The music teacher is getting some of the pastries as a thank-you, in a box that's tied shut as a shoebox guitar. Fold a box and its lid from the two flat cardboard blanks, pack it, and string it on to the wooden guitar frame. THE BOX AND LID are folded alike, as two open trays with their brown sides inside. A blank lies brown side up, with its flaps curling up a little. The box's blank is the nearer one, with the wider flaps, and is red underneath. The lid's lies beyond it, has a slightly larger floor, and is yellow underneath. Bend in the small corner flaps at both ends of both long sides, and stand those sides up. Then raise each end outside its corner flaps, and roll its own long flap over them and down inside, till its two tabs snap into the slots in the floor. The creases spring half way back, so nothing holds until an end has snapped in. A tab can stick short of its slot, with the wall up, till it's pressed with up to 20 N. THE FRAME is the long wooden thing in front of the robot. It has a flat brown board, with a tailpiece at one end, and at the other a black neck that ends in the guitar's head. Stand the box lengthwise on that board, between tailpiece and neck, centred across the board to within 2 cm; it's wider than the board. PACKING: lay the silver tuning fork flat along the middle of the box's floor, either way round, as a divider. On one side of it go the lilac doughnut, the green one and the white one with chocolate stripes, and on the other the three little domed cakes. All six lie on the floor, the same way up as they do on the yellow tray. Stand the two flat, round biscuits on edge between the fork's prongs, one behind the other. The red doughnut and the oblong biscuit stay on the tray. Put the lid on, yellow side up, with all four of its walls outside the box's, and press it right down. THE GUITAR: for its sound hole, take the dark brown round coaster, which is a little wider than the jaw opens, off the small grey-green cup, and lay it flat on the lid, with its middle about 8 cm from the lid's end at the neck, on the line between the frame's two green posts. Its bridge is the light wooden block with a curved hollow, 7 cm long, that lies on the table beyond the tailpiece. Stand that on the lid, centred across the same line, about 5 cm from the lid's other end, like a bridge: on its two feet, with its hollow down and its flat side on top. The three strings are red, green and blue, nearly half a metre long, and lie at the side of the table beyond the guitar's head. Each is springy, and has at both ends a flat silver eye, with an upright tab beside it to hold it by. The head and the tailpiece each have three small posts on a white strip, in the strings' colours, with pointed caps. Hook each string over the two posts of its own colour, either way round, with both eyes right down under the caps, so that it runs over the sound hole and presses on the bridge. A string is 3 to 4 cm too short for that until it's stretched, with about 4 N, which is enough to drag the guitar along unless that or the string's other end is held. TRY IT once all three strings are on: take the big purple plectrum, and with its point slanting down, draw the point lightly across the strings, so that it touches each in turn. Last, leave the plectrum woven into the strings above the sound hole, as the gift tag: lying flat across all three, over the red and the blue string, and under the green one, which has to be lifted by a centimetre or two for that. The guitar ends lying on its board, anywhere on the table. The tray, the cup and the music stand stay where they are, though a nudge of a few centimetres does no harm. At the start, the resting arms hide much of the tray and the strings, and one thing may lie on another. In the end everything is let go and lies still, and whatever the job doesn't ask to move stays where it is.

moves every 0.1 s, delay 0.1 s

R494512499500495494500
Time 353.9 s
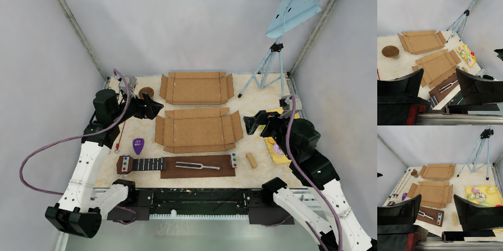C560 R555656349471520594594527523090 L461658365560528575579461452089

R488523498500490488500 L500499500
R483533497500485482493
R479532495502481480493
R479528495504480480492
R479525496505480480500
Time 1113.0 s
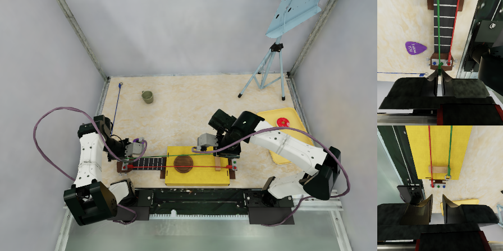C560 R533698326479598500500500600025 L421710328531595503506501400006

L512505492498503496495
L511506494499503496495
L509506495500502497495
L507503496499501497495
L507500496499501497495
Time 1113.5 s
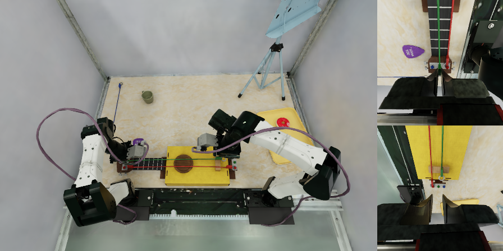C560 R533698326479598500500500600025 L423714326532595500502500400006

L506498496499500497495
L506498495498500497495
L506498494498500497495
L507498493498500497495
L507498493498500497495
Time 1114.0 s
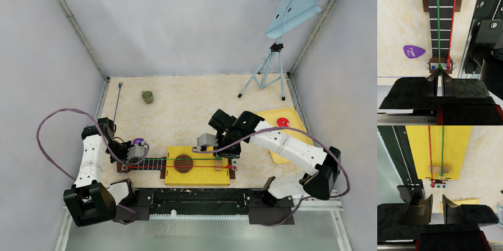C560 R533698326479598500500500600025 L423714327532595501502501400006

L507498493498500497495
L506497493498500497495
L506497493498500497495
L506497494498500497495
L505498494498500497495
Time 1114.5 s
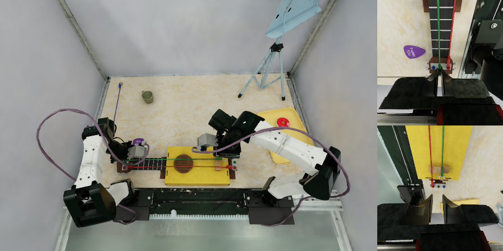C560 R533698326479598500500500600025 L423714327531595502502501400006

L505498494498500497495
L505498494498500497495
L505498495498500497495
L505498494498500497495
L505498495498500497495
L505498495498500497495
L506498495498500497495
L505498495498500497495
L505498495498500497495
L507497492497500495495
L509496490496500494495
L510496490496500494495
L510496492497501494495
L508496494498501495495
L505497497499501497495
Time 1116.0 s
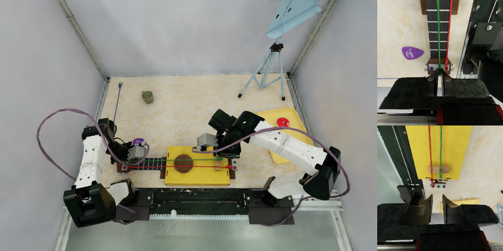C560 R533698326480598500500500600025 L424714326533594500502499400006

L503498500500501499495
L502498501
L502498501
L502498500
L502498500
L502498500
L502498500
L502498499
L502498499
L502498499
L502498500
L502498500
L502498500
L502498500
L502498500
L504498502
L506497504501501499495
L506497505
L504497505
L503497504
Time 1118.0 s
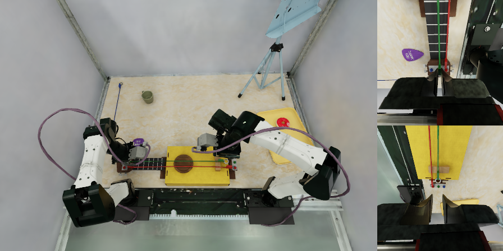C560 R533698326480598500500500600025 L425714325533594499500499400006

L502497504
L502497503
L502497503
L502497503
L502497503
L501497503
L501497503
L501497503
L502497503
L501497503
L501497503
L502496505501501498495
L503494506
L503495506
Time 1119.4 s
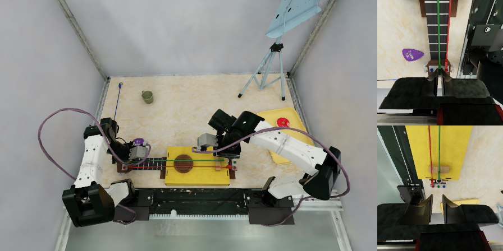C560 R533698326480598500500500600025 L425714326533594499501498400006

L502495505
L502498502
L501499501501500499495
hold
L502499501
L502499500
L502499500
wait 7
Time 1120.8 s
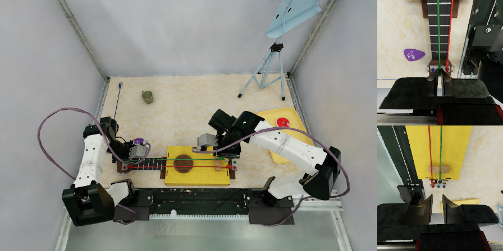C560 R533698326480598500500500600025 L425713327534594500501499400006

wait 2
R497505500
R493509500 L500501500
R490513500 L500505500
R488516501 L500509500
R488516502 L500512499499500501495
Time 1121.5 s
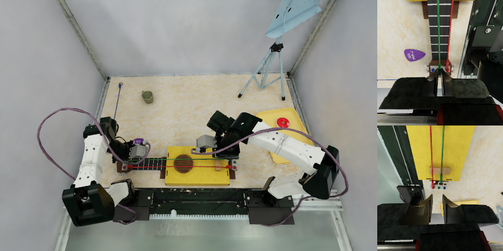C560 R532700325480598499498501600025 L425713327534594500501500400006

R488514503 L500513499
R489511503 L500512499
R491507503 L499509499
R492507503 L499509499
R492508502 L499510499
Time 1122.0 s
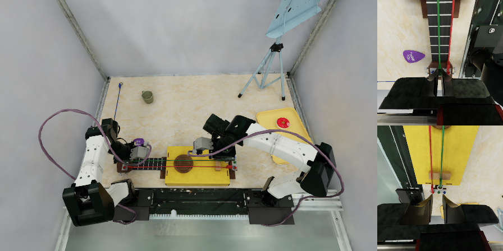C560 R529704325480598499498501600025 L426716327534594500500500400006

R492510501 L499511498499500502495
R492510501 L499511498
R494507502 L499509499
R495505502 L498506500
R497503502 L498504499
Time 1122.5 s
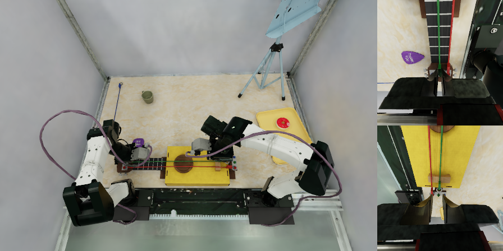C560 R527706325480598499498501600025 L426718327534594500500500400006

R497503501 L498504498
R498503501 L498504497
R498503501 L498504497
R498503501 L498504497
R498503501 L498504497
R498503500 L498504497
R498502500 L498502498
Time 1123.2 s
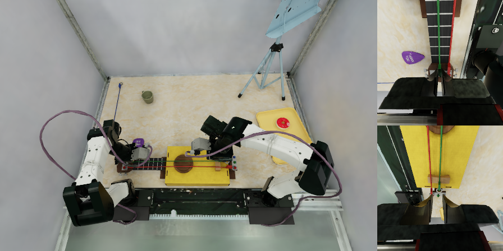C560 R527707326480598499499501600025 L426719327534594500500500400006

L498501499
L498501499
L498501499
L498501499
L498501499
L498501499
L498501499
L498501499
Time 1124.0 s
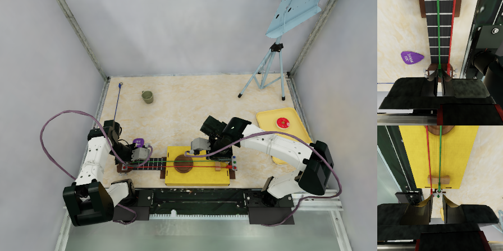C560 R527707326479598500500500600025 L426719327534594500500500400006

L498501499
hold
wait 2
R499508502 L500500500
R498513503
R497516504
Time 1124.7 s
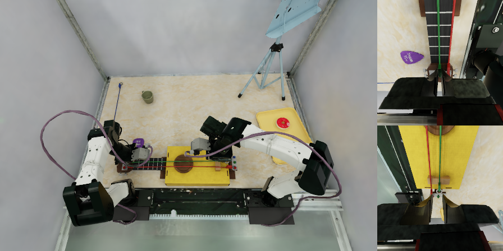C560 R527708326480598499500501600025 L426719327533594500500500400006

R497514504
R496510504
R497509504
R498508504
R498508503
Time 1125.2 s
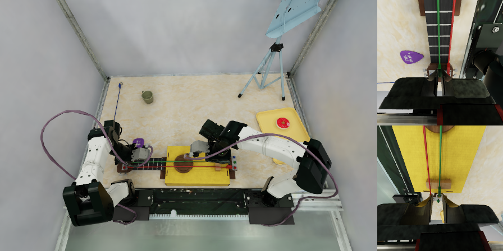C560 R526714326481598499500501600025 L426719327532595499500499400006

R498509503
R499507503
R499504503
R499501503
R499500503
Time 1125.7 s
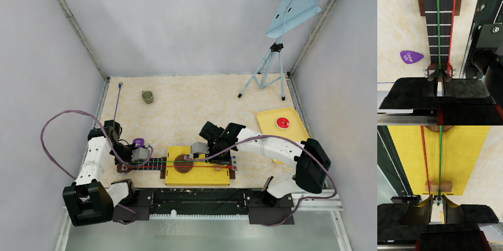C560 R526717326480598499500501600025 L426719327532595499500499400006

R500500503
R500500502
R501500502
hold
hold
R501500502
R501500502
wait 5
R500500501500500500488
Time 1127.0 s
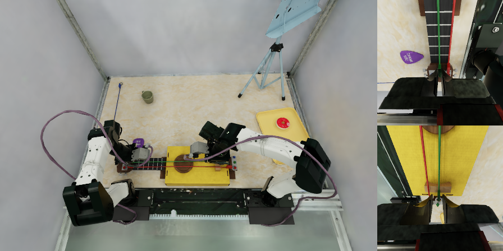C560 R526717326480598499500500600025 L426719327532595499500499400006

R501500501500500500488
R500500501500500500490
R500499500
hold
hold
R500499500500500500487
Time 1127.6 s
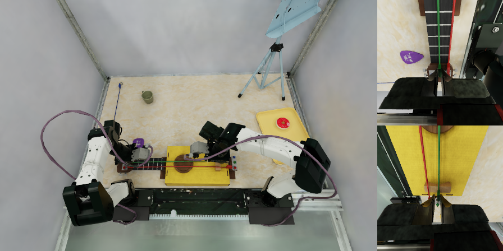C560 R526717326480598499500501600014 L426719327532595499500499400006

R500499500500500500487
R500499500500500500493
R500499500500500500494
R500499500500500500494
R500499500500500500494
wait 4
R502495499
R504490499500500502494 L499500500
R509490499500500504494 L498500500
R514490499501500506494 L497500500
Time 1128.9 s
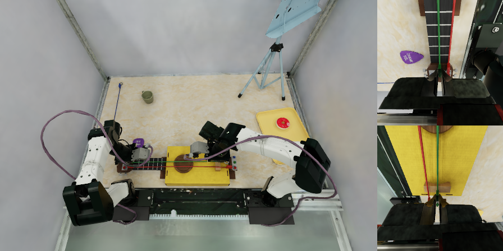C560 R526717327479598500500500600006 L426719327532595499500499400006

R518491498500500507494 L497500500
R522496496500500506494 L497500500
R523499495499500505494 L495500500
R522501495499500504494 L493501500
R518501495499500503494 L492501500
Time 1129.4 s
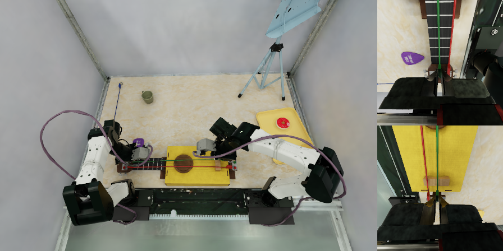C560 R530713327469595501500499600006 L427719327535594500501499400006

R516502494499499502494 L491501500501501503495
R516503494499499501494 L490501500500501503495
R518503494499500501494 L490501500500501503495
R518502494 L490502499500500504495
R515502494 L490502499500500504495
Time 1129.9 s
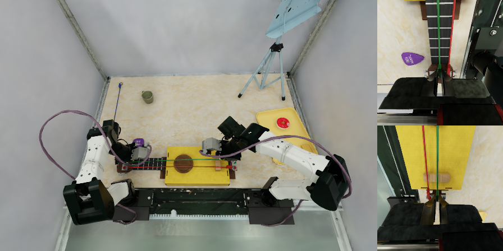C560 R533713327463593501500499600006 L427719327537593499500499400006

R513503495 L490502499500500505495
R513504495499500497494 L490502499500501505495
R513505495499500497494 L490502499500500505495
R510505494499500496494 L493502499500500505495
R507504494499500496494 L495502499500500505495
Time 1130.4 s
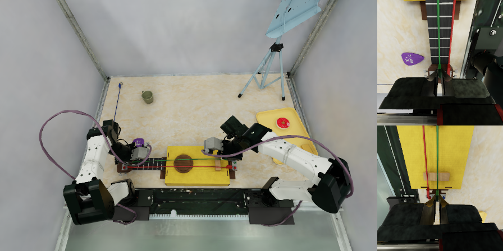C560 R534712327461592501500499600006 L427719327537593499500499400006

R507504494499500496494 L495502499500500505495
R508504495499501496494 L494502499500500505495
R508504495499501496495 L493502499500500504495
R508504495499501496495 L493502499500500504495
R508504495499501496494 L493502499500500504495
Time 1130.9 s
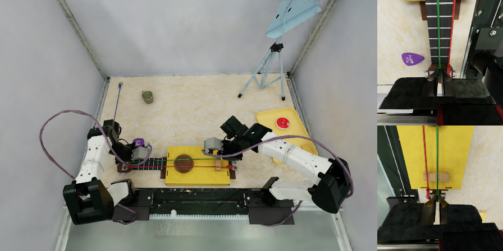C560 R534712327461592501500499600006 L427719327537593499500499400006

R508504495499500496495 L493502499500500504495
R508504495499500496495 L493502499500500504495
R508504496499500496495 L493502499500500504495
R508504496499501496495 L493502499500500504495
R508503495499501496494 L493502499500500504495
R508503495499501496495 L493502499500500504495
R508504496499500496495 L493502499500500504495
R508503496499500497494 L493502499500500504495
R508503496499500497495 L494502499500500504495
R508503496499501497495 L494502499500500504495
R511504494498501495495 L494502499500500504495
R513506493498501494494 L493502499500500504495
R515506492498501494494 L493502499500500504495
R515506492498501494495 L493502499500500504495
R513505493498501494495 L494502499500500504495
R510502494498501496494 L494502499500500504495
R507501496499500497495 L494502499500500504495
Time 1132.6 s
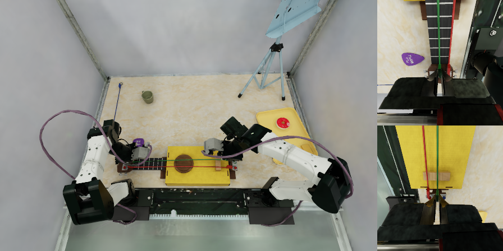C560 R534713327463593501500499600006 L427719327536593499500499400006

R505500497499500498495 L494502499500500504495
R505500497 L494501499501500504495
R505501496 L495501499501500504495
R505501496 L494502499500500504495
R505500496 L494502499500500504495
R505500496 L494502499500500504495
R505500496 L494502499500500504495
R505500496 L494502499500500504495
R505500496 L494502499500499503495
R505501497 L494502499500499503495
R505501497 L494502499500500503495
R505500497 L495502499500500504495
R505500497 L495502499500500504495
R505500497 L495502499500500503495
R505500497 L494502499500499503495
R505500497 L494502499500499503495
R504500497 L495502499500500503495
R503500498 L495502499500500503495
R502501498 L495502499500500503495
R502501498 L494502499500500504495
R502501498 L494502499500500504495
R502501499 L495502499500500503495
R502501499 L495502499500500503495
R502501499 L495502499500500503495
R502501499 L495501499501500503495
L495501499500500503495
L495502499500500503495
L495502499500500503495
L495501499500500503495
L495502499500500503495
R501501499 L495502499500500503495
R500503499 L495502499500500503495
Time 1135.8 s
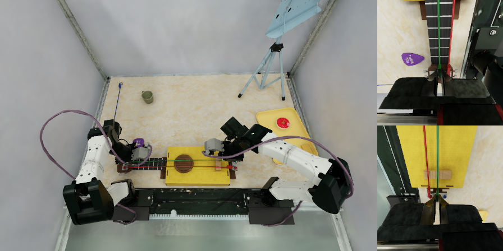C560 R535713326464593501501499600006 L427719327536593499500499400006

R500506499500500501494 L495502499500500503495
R500508499 L495502499500500503495
R500511499500500503494 L495501499500500503495
R498511500500499504494 L495501499500500503495
R497511500500499504494 L495501500
R496511501500499505494 L495501500
R496511501500499505494 L495501500
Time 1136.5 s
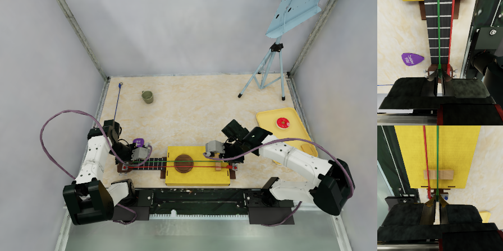C560 R536716326463593501501499600006 L427719327536593499499499400006

R497509500499499504494 L495501500
R497506500499499503495 L495501500
R497504500 L495501499
R497504500 L496501500
R498504500 L496501500
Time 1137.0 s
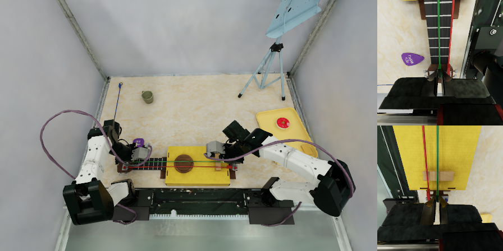C560 R536718326461592501501499600006 L427719327536593499499499400006

R498504500 L496501500
R498503500 L496501500
R498503500 L496501500
R498503500 L496501500
R498503500 L497501500
R498503500 L497501500
R498503501 L498501500
R498502500
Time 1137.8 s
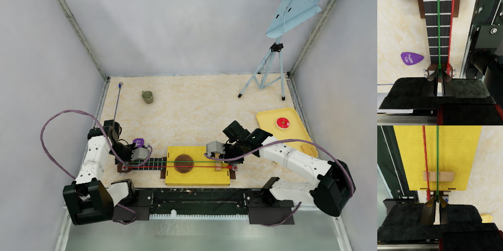C560 R536718326460592501501500600006 L426719327535594499499499400006

R498503501
R499503501
R499503501
R496502501 L502500501
R494502500 L505500501
R492501500 L506500501
R491501500 L509500501
R489501501 L512499501
R488500501 L513499501501498497495
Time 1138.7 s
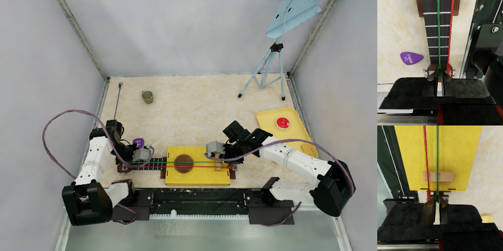C560 R535718325460591500500500600006 L427719326531595498498499400006

R488500501 L511499500500498497495
R490500502 L510499500500498496495
R490500502 L510498500500498495495
R490500502 L510498500500498494495
R490500502 L510498500500498494495
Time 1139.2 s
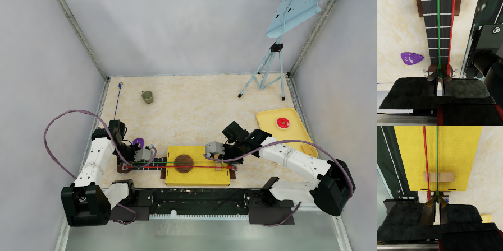C560 R535718325460592501501499600006 L427720327529596499498500400006

R490500502 L510498500500499494495
R490500502 L510498500500499494495
R491500502 L510498500500499494495
R492501501 L510498500500499494495
R492501501 L510498500500499494495
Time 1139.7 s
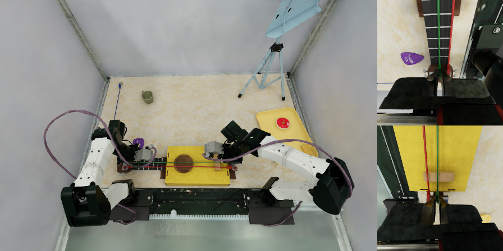C560 R535718326461592501500499600006 L427720327529596499498500400006

R492501501500500502514 L510498500500499494514
R492501501 L508498500500499495500
R492501501 L508498500500499495500
R490498504501501504491 L508498498499500495491
R489496504502501506490 L508498497499501495490
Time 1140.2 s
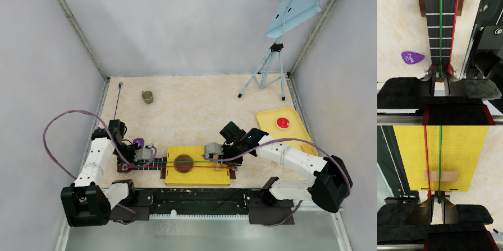C560 R536720325464593499500502600018 L427720327529596500500500400018

R490496504502501506493 L508498497499501495493
R490496503501500506500 L508498498499501495500
R490496503501500506500 L508498498499501495500
R490496503501500506500 L508498498499501495500
R490496502501500506507 L508498498499501495508
R490496502501500506507 L508498498499501495508
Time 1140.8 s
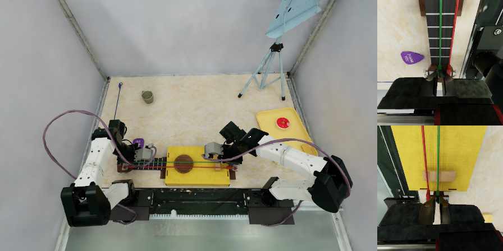C560 R535720325464593499501501600010 L427720327529596500501500400009

R490496503501500505506 L508498498499501495506
R490496503502500505500 L507498498499501496500
R491496503502500505500 L505499498500501497500
R491496503502500505500 L503499499
R491496504502500505500 L502499499
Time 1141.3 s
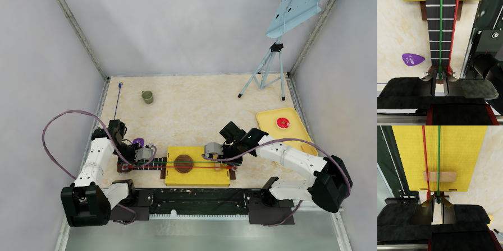C560 R535719325464593499501501600016 L429719327532595500501500400016

R491496504502500505500
R491496504502500505500
R491496504502500505500
R491496504502500505500
R491496503502500505500
R493497503502500504500
R495497502
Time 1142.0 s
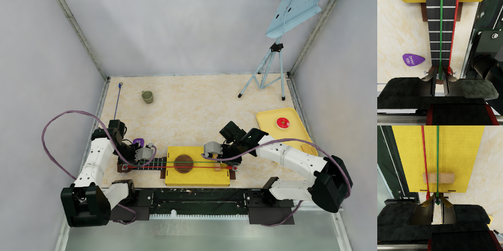C560 R534719325462592500501501600016 L429719327533594501501501400016

R497499500
R498499500
R498499500
hold
hold
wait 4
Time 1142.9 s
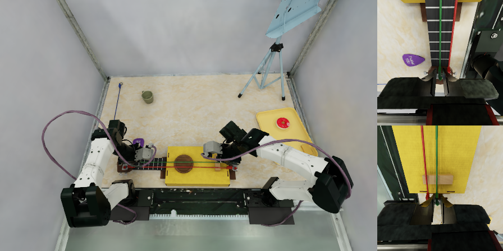C560 R533718326460592501501500600016 L429719327533594500500500400016

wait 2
R500492500 L500489500
R500483500 L500478500
R500474500 L497469503500498500500
R500466502 L494465507501496500500
R499460507500500495506 L487475510500488501500
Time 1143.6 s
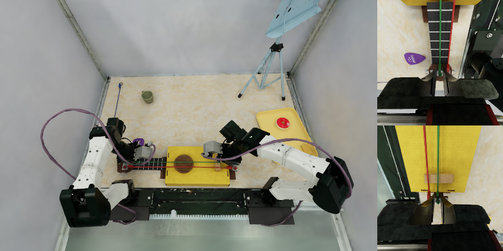C560 R533716325460592500501500600016 L429714327533594501500501400016

R501459509499500489506 L480487513498481501500
R502459513498501482509 L474496517497475501500
R507463516498501476505 L471498522497472501500
R512477510499502479500 L469497526499470501500
R516488504499502484500 L468497530501470502500
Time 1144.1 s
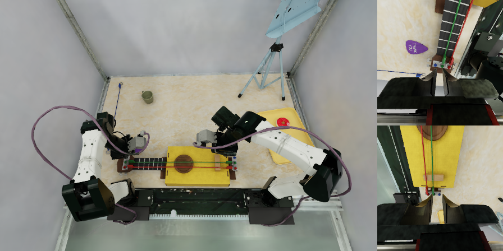C560 R528700331469595500499500600025 L422710331533594504523496403016

R519496498499502489500 L467497531502469503500
R515496499500501492500 L467497531502469503500
R509496503501501495500 L465497532502468504500
R506495504502501496500 L463497532502468504500
R505495505502501496500 L462498532502468505500
